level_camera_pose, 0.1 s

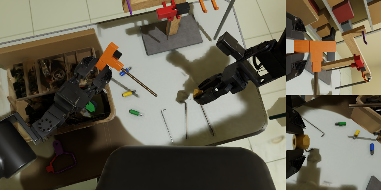R 189 708 172, -59 79 -18, 41 49 77, 31. L -130 628 245, 47 31 83, 79 27 -55, 26. Camera 780, 0 97 23, 100 0 0
R547677293441579482541549577031 L467657311547531583579527445026

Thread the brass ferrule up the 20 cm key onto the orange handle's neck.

R544676291434573483539552576000 L467656312547530583579528445000
